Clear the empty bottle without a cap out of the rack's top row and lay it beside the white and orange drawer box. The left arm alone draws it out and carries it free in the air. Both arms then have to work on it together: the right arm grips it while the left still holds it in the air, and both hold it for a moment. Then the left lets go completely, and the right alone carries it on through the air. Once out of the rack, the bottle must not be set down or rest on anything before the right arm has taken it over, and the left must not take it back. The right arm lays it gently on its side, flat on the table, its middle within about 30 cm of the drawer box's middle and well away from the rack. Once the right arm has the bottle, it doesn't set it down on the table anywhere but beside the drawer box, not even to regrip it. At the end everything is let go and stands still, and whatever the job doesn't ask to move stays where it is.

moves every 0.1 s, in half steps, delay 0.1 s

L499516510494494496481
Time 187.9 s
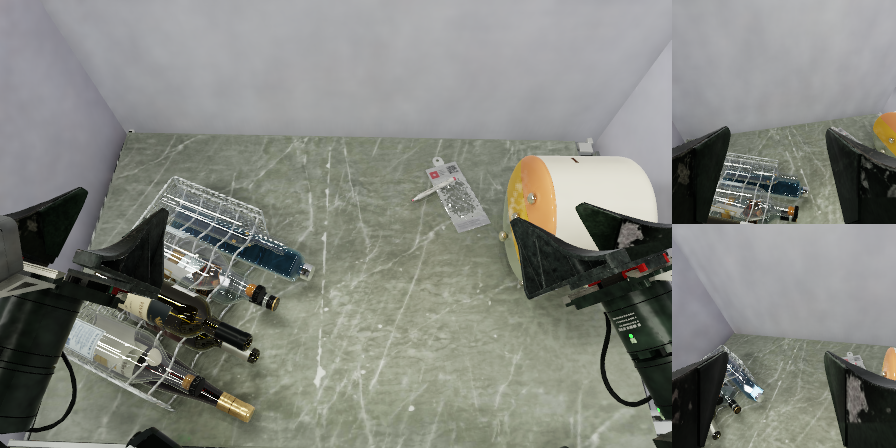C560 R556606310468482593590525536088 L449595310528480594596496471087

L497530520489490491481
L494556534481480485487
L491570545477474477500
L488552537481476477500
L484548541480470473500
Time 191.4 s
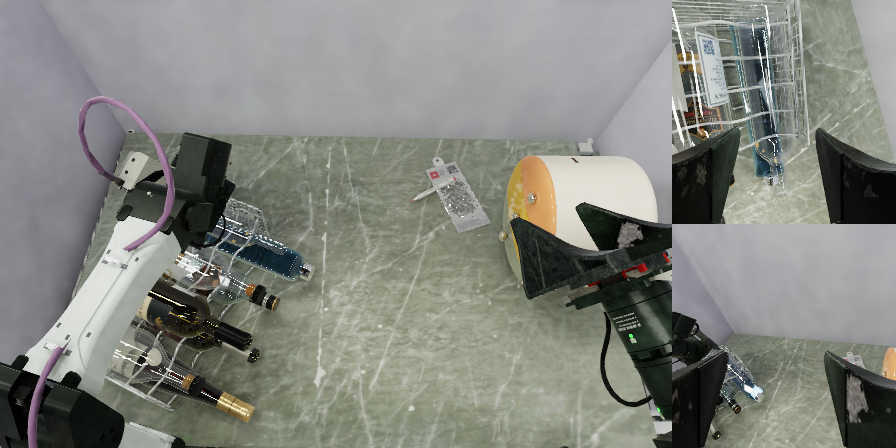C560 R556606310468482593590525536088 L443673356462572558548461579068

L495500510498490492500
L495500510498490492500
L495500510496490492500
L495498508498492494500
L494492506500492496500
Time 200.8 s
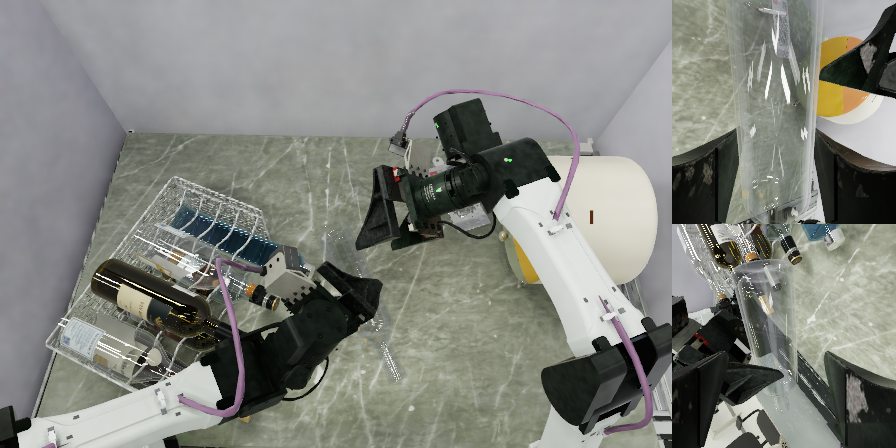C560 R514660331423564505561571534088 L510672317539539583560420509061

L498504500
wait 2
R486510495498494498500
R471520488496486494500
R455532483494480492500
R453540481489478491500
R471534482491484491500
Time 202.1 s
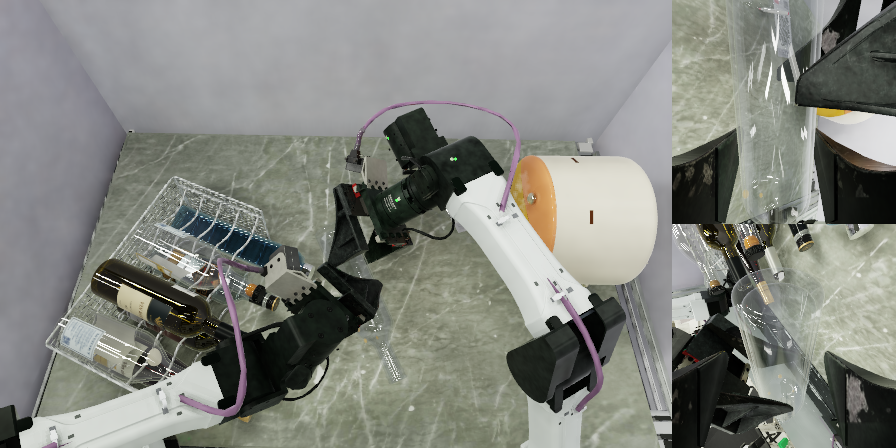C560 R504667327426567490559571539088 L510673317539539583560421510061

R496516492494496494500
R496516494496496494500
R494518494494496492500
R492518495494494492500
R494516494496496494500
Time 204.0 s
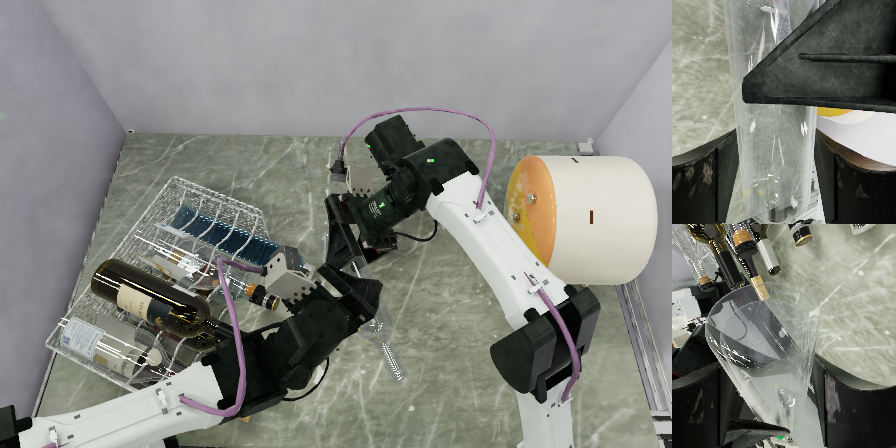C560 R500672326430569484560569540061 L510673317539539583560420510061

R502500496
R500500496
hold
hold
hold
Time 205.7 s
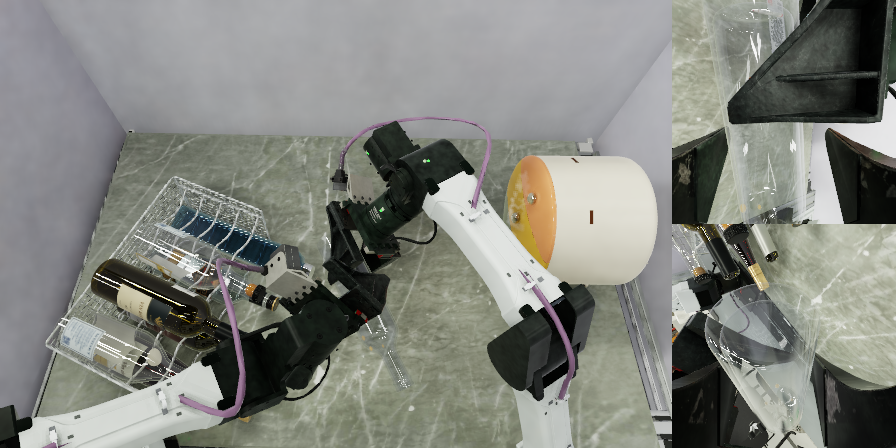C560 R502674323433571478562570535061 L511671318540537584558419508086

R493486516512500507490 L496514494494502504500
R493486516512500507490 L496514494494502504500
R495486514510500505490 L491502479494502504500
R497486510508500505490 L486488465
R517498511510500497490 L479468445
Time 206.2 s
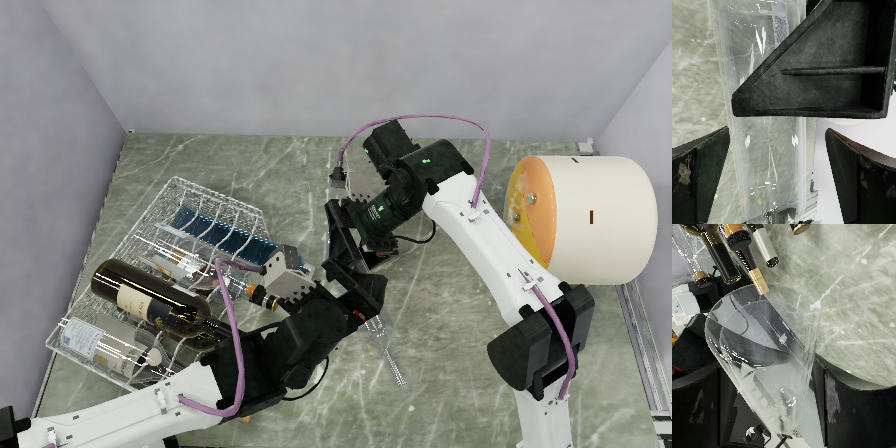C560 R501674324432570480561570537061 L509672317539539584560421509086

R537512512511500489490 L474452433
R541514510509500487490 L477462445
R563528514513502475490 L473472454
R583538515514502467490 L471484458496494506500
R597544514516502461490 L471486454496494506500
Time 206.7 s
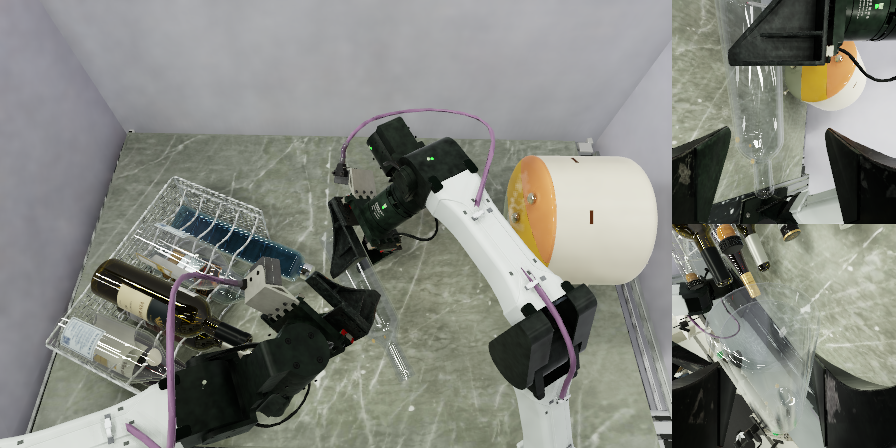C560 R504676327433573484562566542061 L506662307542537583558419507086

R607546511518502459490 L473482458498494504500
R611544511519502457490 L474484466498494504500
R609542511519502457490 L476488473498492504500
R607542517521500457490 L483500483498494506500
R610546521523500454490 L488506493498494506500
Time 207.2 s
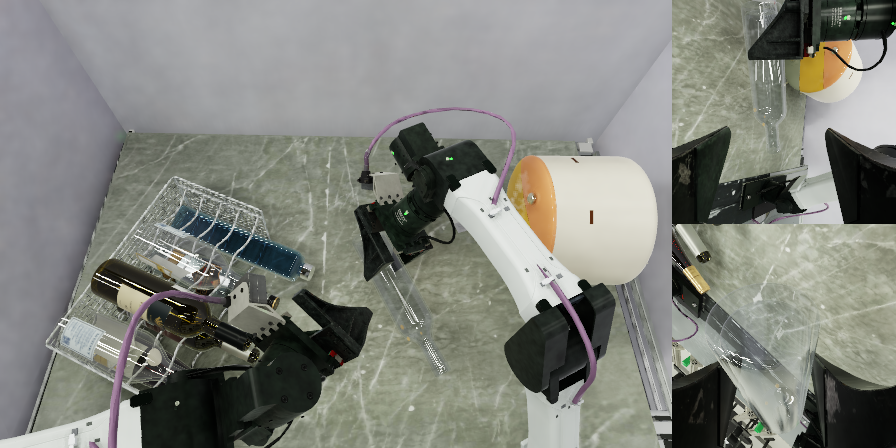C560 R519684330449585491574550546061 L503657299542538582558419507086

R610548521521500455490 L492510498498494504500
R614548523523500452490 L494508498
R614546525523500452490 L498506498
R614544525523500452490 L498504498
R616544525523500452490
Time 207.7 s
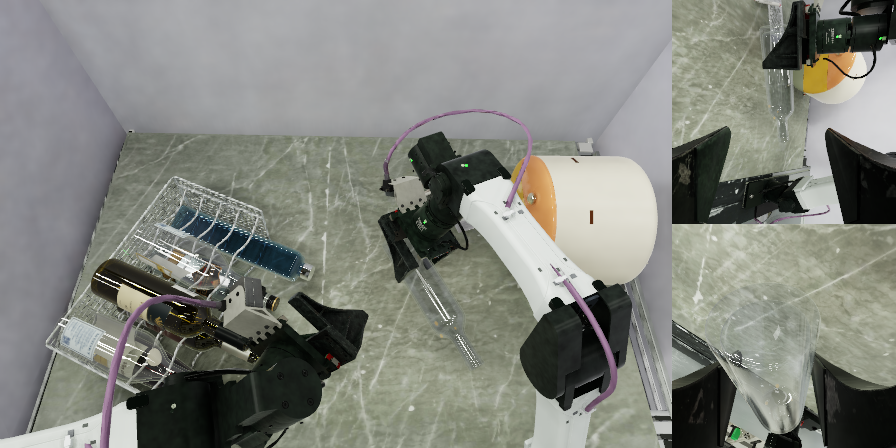C560 R533693334467594499582529550061 L501657299540539583559420509086

R616546525523500450490
R616544525523498450490
R610554523515498453490 L502504500
R602562522511498453490 L502504500
R591560518505498458490
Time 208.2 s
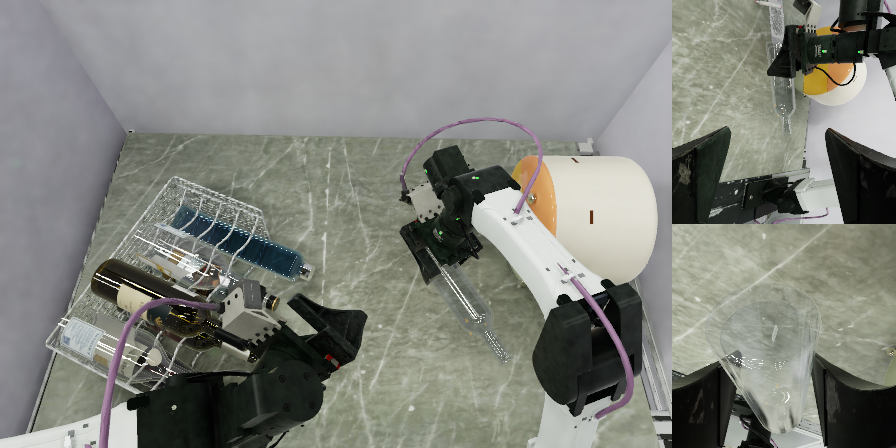C560 R548703337485599508585509552061 L501658299539539583559420510086

R579576511496498460490
R569590508486496461490
R560588500482498465490
R554586493480498467490
R550566491484498471490
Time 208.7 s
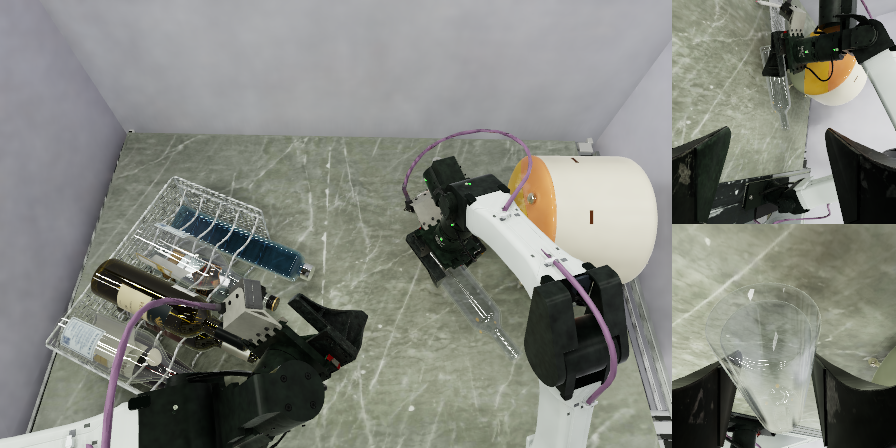C560 R554715340495600505585501553061 L501658299539539583559420510086

R546552491490498475490
R546548491493498476490
R545544489493498476490
R545544483493498476490
R547540479491498477490
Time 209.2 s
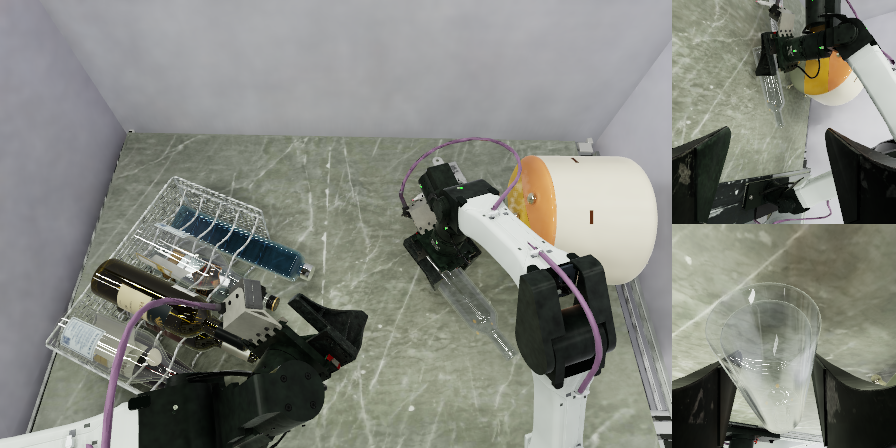C560 R554721342496600504585501553061 L501658299539539583559420510086

R547534477489498477490
R547528479489498477526
R545526479491500477526
R545526479491500477525
R545526479491500477500
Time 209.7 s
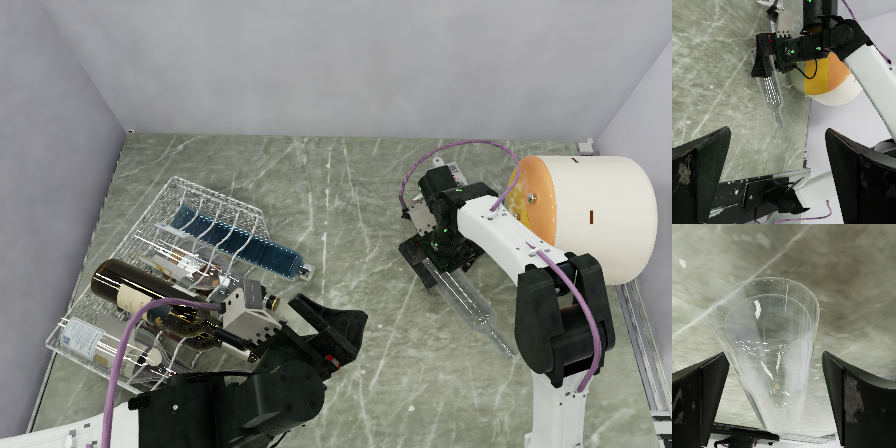C560 R554722341497600504585500553085 L501658299539539583559420510086

R541526479491500479500
R535522482491498483500
R523514487493498488500
R510484495502498496500
R502462498508500502500
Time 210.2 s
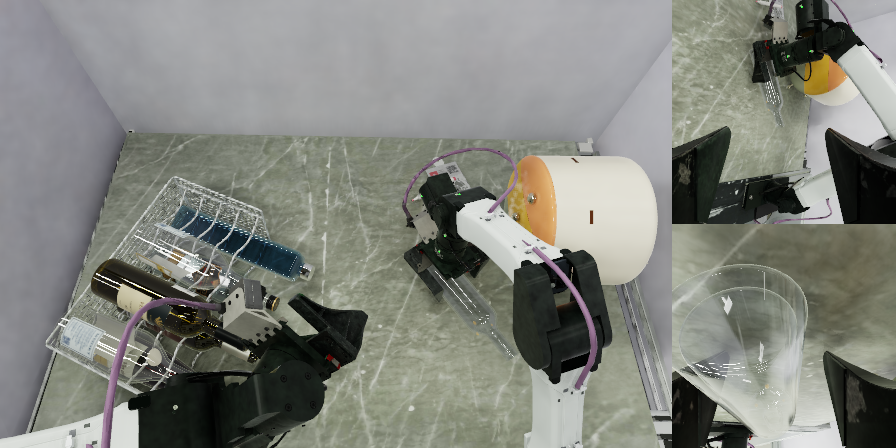C560 R559726339505600500584496554086 L501658299539539583559420510086

R498432498514500507500
R492406500521500511500
R488404507523500513500
R483404511525500514500
R482420505519498515500
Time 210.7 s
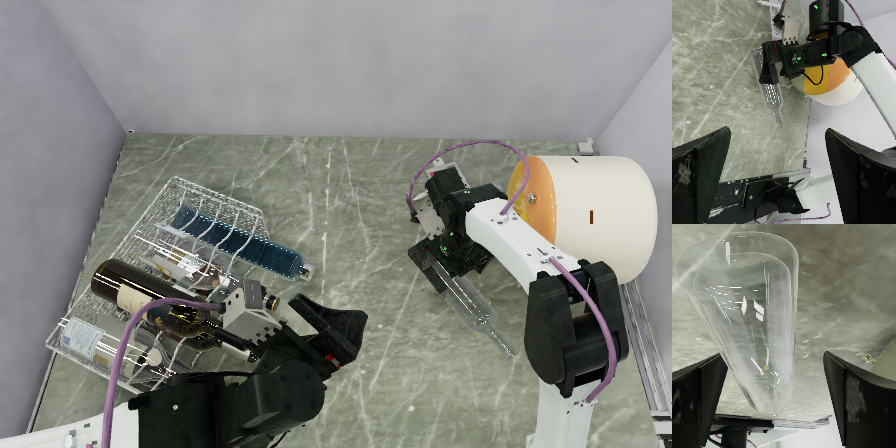C560 R559717338504600506584493553086 L501658299539539583559420510086

R482432501515498515500
R482436501515498515500
R480440503515500515500
R480444503515500515500
R480448503513500513500
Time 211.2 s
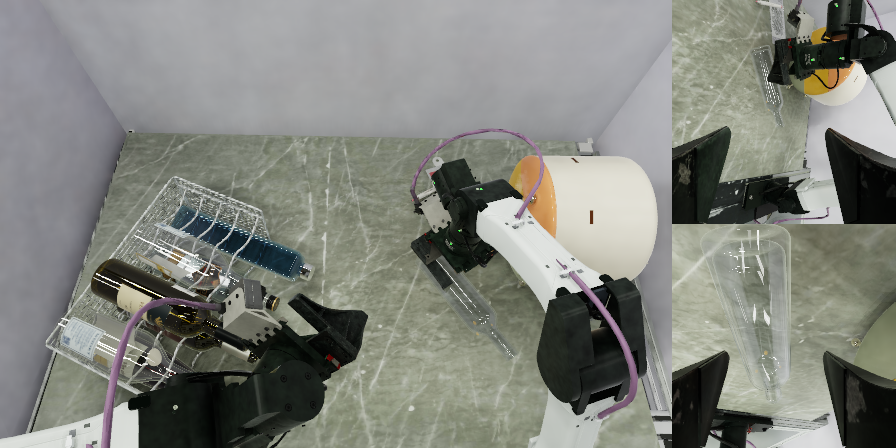C560 R559709338502599512584492553086 L501658299539539583559420510086

R480450503513500513500
R480452505513500513500
R478448505513500515500
R478450507513500515500
R478454507513500515500
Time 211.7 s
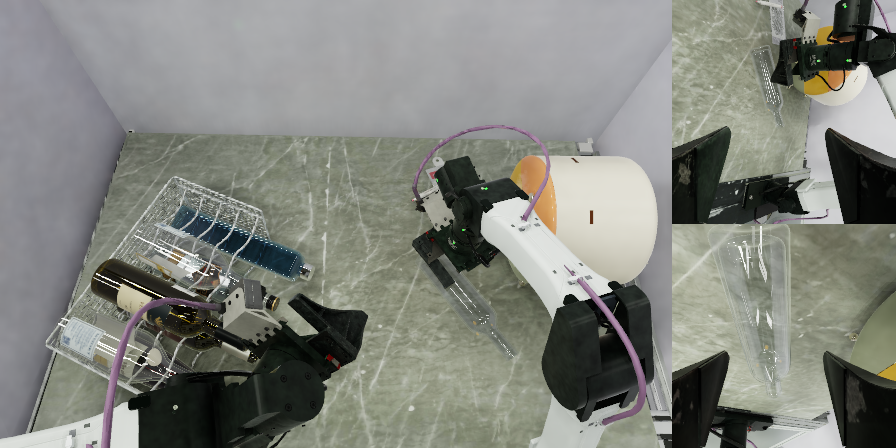C560 R559706338501599513584492553086 L501658299539539583559420510086

R481458509513500513500
R481460511513500513500
R481460511513500513500
R481462511513500513500
R483464511513500511500
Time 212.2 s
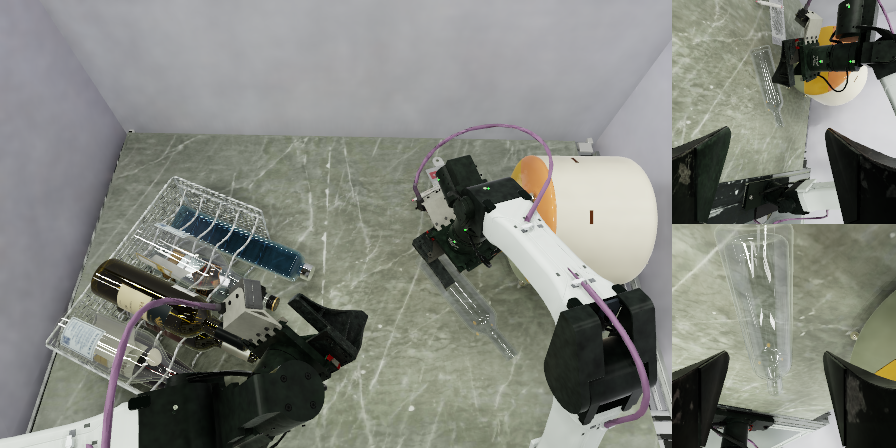C560 R558705337499599514584493553086 L501658299539539583559420510086

R487474511508500507500
R491488511506500506500
R495500508
R498506504
R498506504
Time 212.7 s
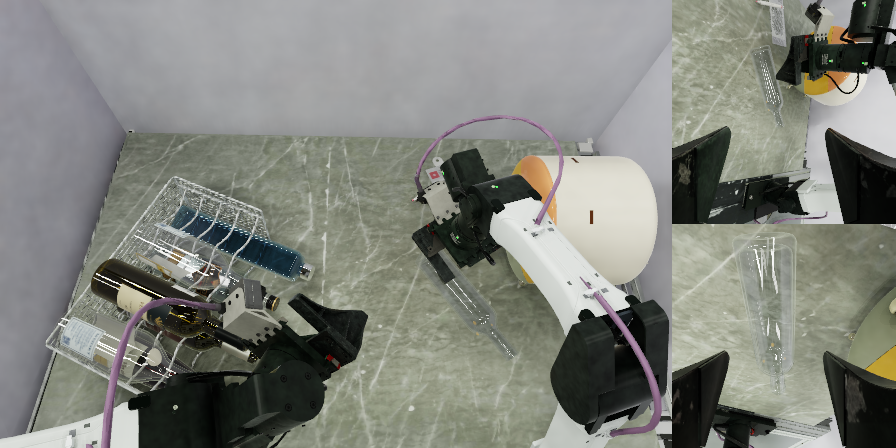C560 R557700338494598519584495554086 L501658299539539583559420510086

R500506504
R500506502
R500506502
R502506500
R502506498
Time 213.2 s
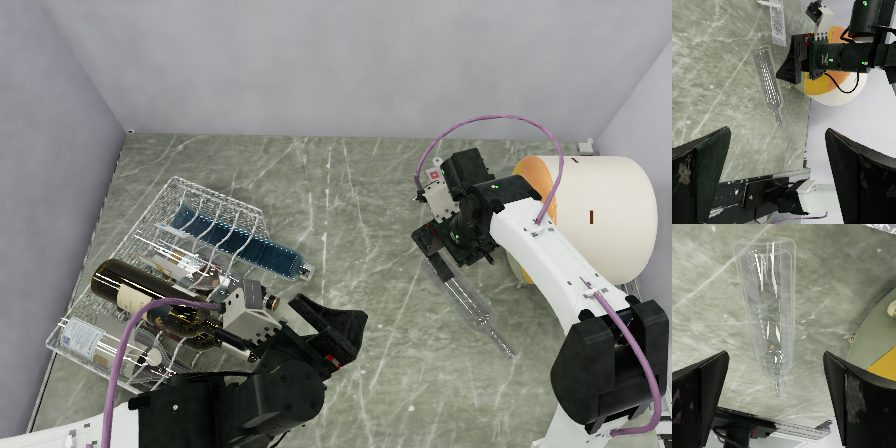C560 R556700339494598520584495554086 L501658299539539583559420510086

R502506498
R502506496
R502506496
R502506496
R502506496
R502506496
R502504498
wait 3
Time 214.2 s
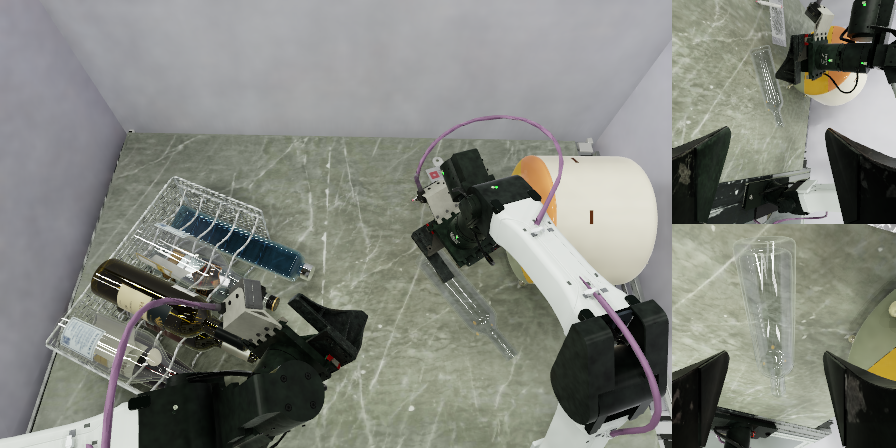C560 R556701339494598520584495553086 L501658299539539583559420510086

hold
hold
hold
hold
hold
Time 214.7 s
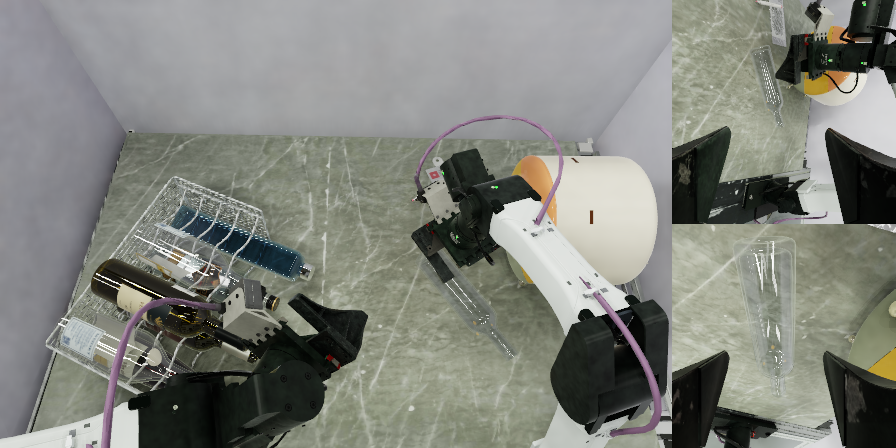C560 R556701339494598520584495553086 L501658299539539583559420510086

done
